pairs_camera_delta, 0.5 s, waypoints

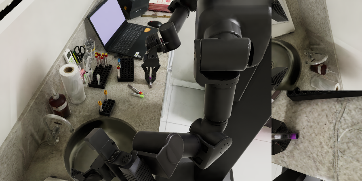R 82 -55 1285, 1 78 63, 100 -4 4, 11. L -172 215 738, -69 6 73, 55 -61 57, 103. Camera 932, 0 -67 -74

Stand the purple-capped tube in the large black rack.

R: position x=+1 y=-20 z=-25 grip=-11
